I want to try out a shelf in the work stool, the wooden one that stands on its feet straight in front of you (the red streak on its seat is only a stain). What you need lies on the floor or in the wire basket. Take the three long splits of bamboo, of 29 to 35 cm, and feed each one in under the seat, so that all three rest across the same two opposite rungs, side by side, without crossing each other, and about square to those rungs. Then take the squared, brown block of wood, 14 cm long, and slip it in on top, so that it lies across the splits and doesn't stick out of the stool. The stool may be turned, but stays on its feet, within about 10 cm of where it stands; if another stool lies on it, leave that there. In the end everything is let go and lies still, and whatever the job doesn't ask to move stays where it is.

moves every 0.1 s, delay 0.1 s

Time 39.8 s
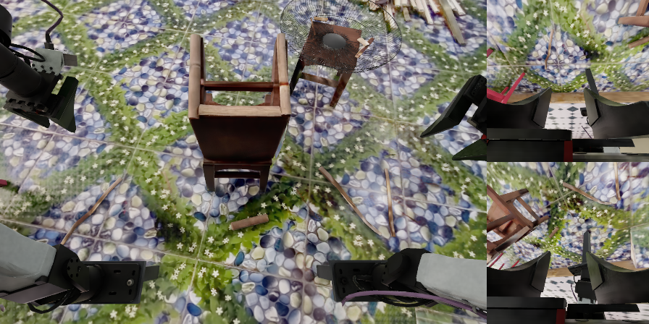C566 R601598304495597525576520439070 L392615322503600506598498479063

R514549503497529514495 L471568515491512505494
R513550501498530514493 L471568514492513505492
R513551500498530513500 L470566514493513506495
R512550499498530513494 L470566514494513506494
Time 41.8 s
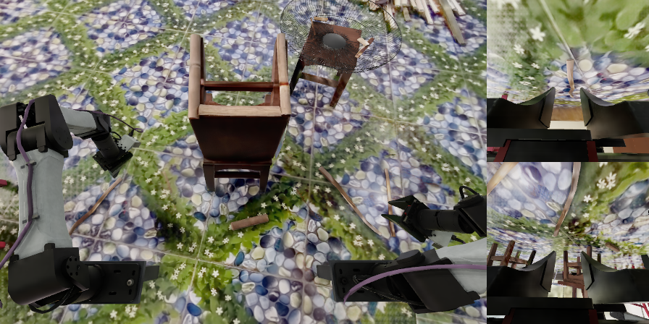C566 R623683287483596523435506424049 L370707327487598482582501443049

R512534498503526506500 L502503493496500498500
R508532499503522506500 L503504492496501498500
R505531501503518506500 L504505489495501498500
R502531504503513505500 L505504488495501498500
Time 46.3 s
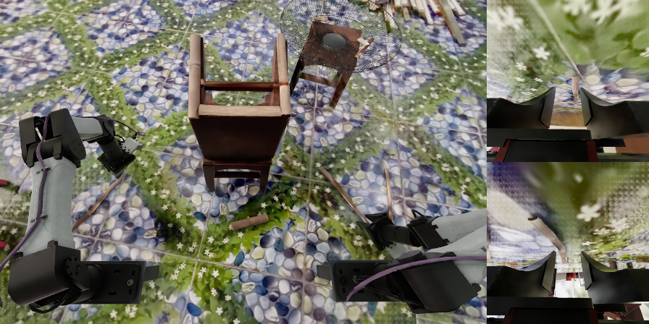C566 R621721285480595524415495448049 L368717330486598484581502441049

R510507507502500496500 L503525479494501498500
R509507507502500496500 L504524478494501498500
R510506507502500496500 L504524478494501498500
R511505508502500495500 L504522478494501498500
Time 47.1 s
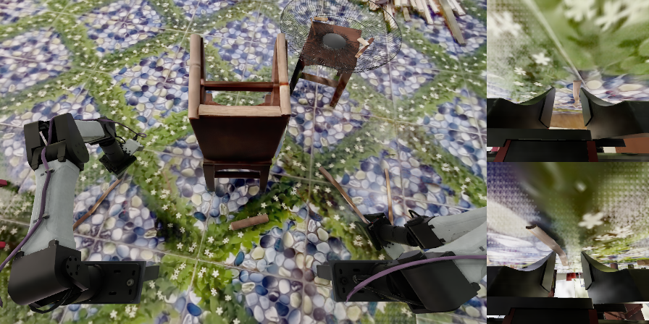C566 R621724286480595525415495448049 L367720330486598485581502442049

R509501506502500496500 L504517479494501498500
R506501504502500497500 L504511483495501498500
R502500502 L501503493
L501502498
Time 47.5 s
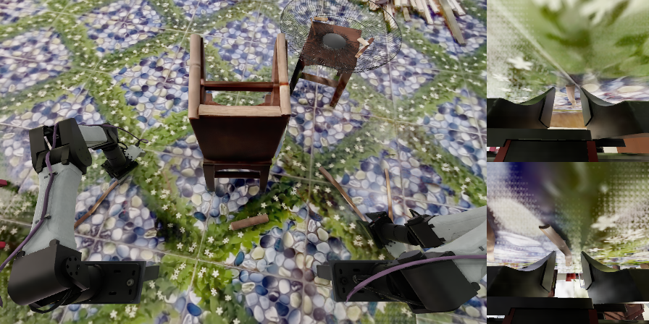C566 R623724287483595526415499448049 L368724325487597480581498441049

L501502499
L501502499
R498500499 L501502499
R498500499 L501502499
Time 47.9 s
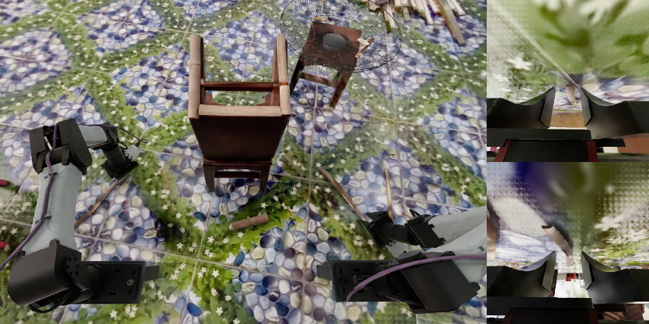C566 R624724287484595527415500448049 L368724325488597480580498440049

R498500499 L501501499
L501502499
L501501499
hold
L501501499
L501502499
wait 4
R499503499 L500501499500500500460
R498505499 L500501499500500500460
R498505500 L501501499500500500468
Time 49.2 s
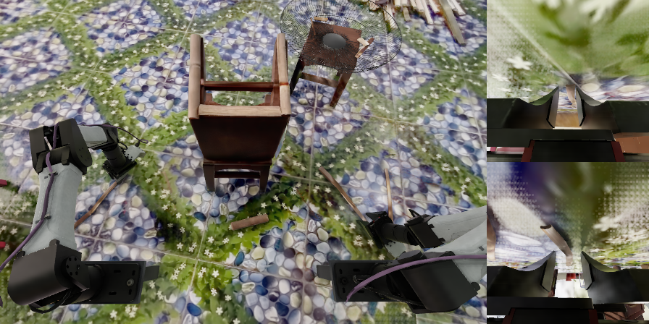C566 R623724287483595527415500448049 L368724325487597479580498441025

R500504501 L501501500500500500484
R501504500499500499460 L501501500500500500485
R502504500498499499460 L501501500500500500485
R502504499498499499466
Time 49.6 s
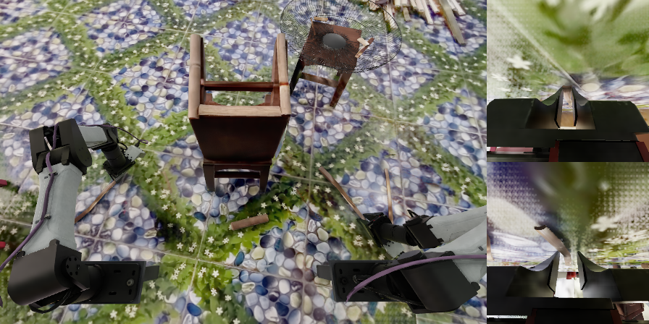C566 R622724288482594528414499448024 L368724325487597479580498441017

R504504499498499499486
R504504499498499498487
R504504499498499498487
R504504498498499498490
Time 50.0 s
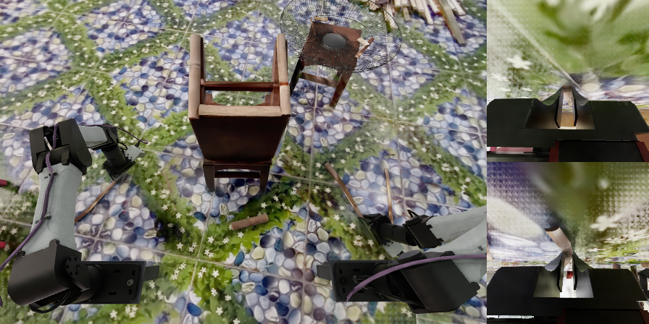C566 R622724288482594528414499448014 L368724325487597479580498441017

R503504498
R504504498 L501487502499500502490
R503504498 L501474504498500504490
R504504498498499498490 L502462504497499504490
R503504498498499498490 L500450511499498505490
R506491499498499498490 L496438523502496506490
R508478500498499498490 L492429531504495507490
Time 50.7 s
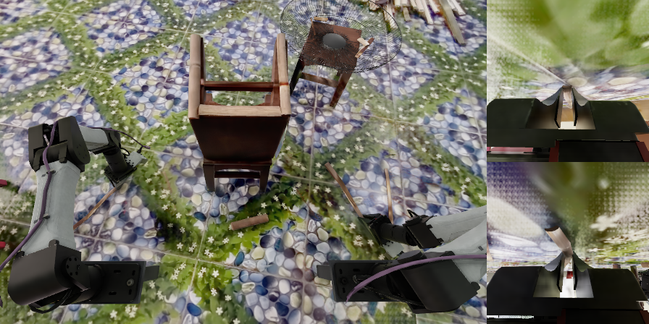C566 R622724288482594528414499448014 L371722317488595471581492442017

R503466498497499499490 L490433533507488505490
R502456498497499501490 L492440525507481502490
R505451504498496500490 L493449523509474502490
R505452508500493499490 L495453523510470502490
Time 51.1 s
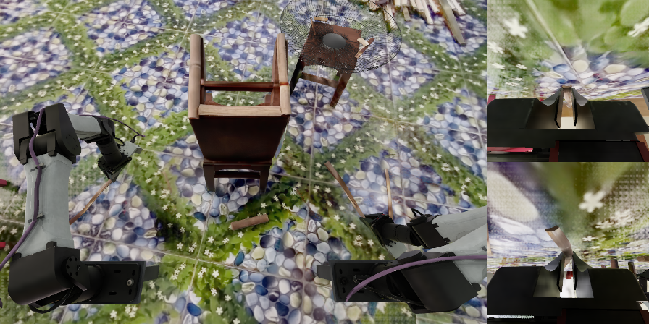C566 R621717287481594527415497448014 L371711322488596473587497450016

R505456522501486499490 L495454522509466502490
R506459534503481499490 L495453524510465502490
R500464545502475501490 L495451527510464503490
R497465552502471502490 L496451528510464503490
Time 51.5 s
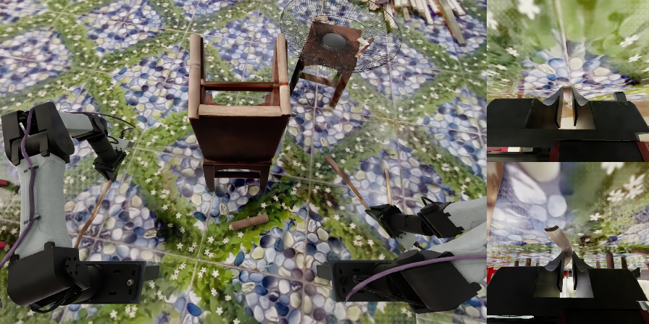C566 R622707294479594525422499438014 L372708321496596474598498478016

R492464554502469503490 L496451528509464503490
R487462552501469504490 L495452528509464503490
R478468542498469506490 L495452528508464502490
R473473535495468508490 L494451528508464502490
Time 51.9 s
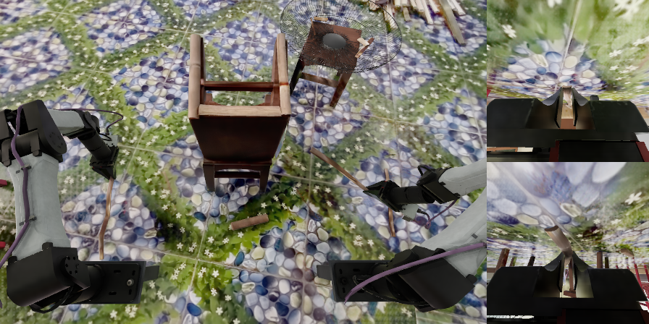C566 R620702312473594519445501417014 L374704321504597476599499511016

R474473533494468506490 L495452526507464502490
R475475530492467504490 L496452525506464502490
R473477522491469503490 L498454523505464501490
R474478517491470502490 L500456518503464500490
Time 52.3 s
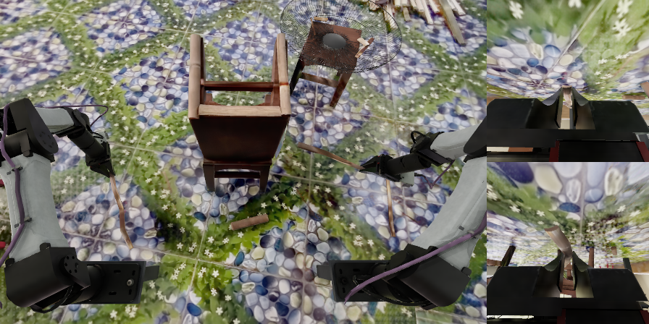C566 R616695331469594511474503404014 L375701324510598481590499543016

R473480508491476502490 L500457518502464500490
R474483502492481502490 L498457520502463500490
R475483501495490501490 L496455523503463500490
R478481505499497499490 L495454525503463500490
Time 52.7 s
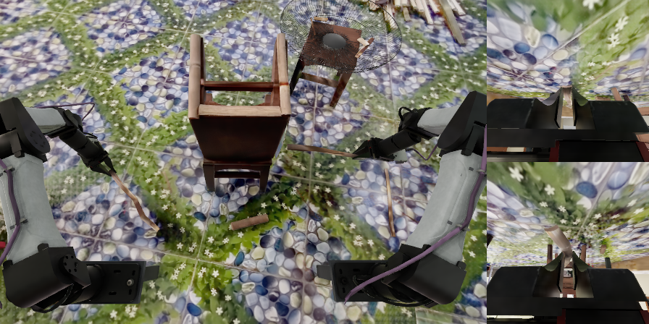C566 R608689341468595503496502400014 L377698324517597484571500571016

R480488501499499500490 L494453528504464500490
R483492499499501501490 L493454530504464500490
R495488507 L492456531505466500490
R502486510504501499490 L490457533505466501490
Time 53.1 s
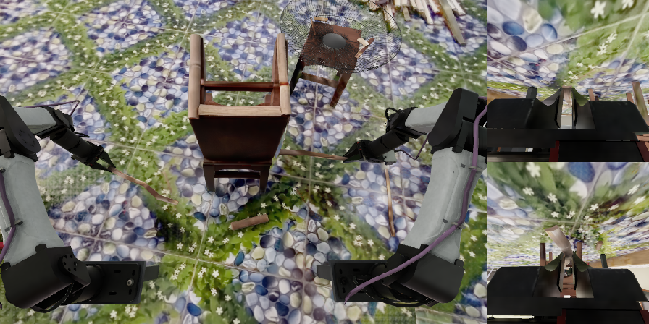C566 R600691338466594496500496400014 L378694327523597489544500590016

R504485509504501499490 L488459533506469502490
R504484509504501499490 L486460535508472503490
R504484509504501499490 L496461537508478503490
R504484509504501499490 L505462538509484503490
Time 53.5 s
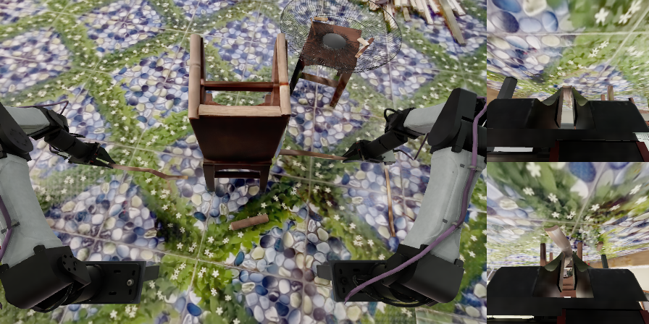C566 R599692338466594497499496400014 L379692330526596493517503598016

R504484510504501499490 L512464535509489503490
R505486511504501499490 L516466533509493504490
R503491507 L512472524507497504490
R500498502 L505478516505499504490
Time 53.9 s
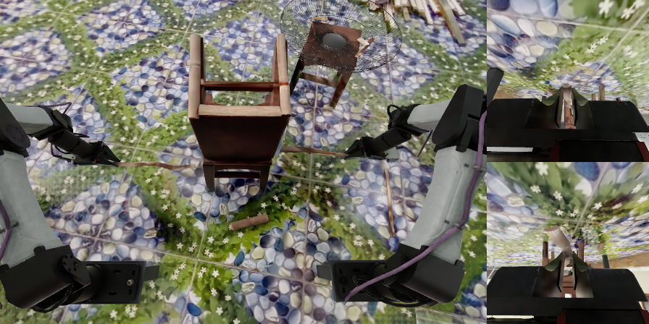C566 R601688340468595500499500400014 L385691331528596494507504600016

R498502498 L495478516505499504490
R498503497 L491475519506499505490
R498503497 L489474522507499505490
R498502497 L489474522507499505490
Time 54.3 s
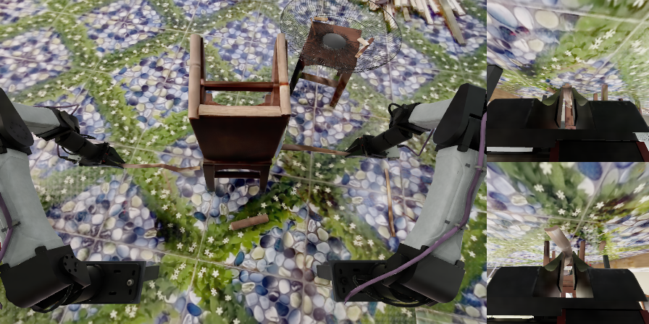C566 R601687341468595501499500400014 L389691330528596492508506600016

R499502498 L488474522507499505490
R499502499 L489474522507499505490
R500502499 L489475521507499505490
R500502499 L489478518506499504490
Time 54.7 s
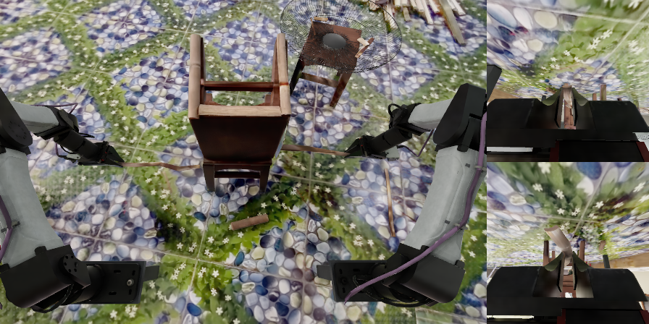C566 R600687341467595501499500400014 L388690331527596494507504600016

R500502499 L492485512504500503490
L496494505
hold
L500502499
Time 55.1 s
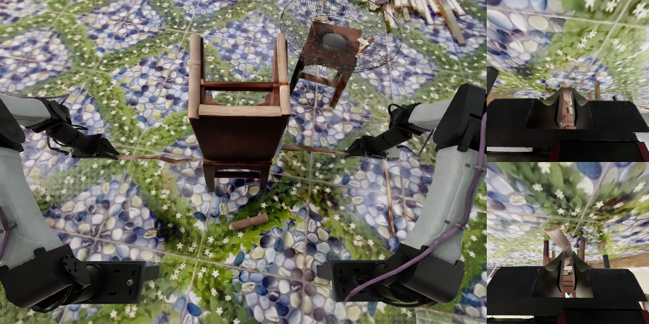C566 R600687341467595501499500400014 L386685335525597499506500600016

hold
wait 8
L500502499
L501502498
L501502498
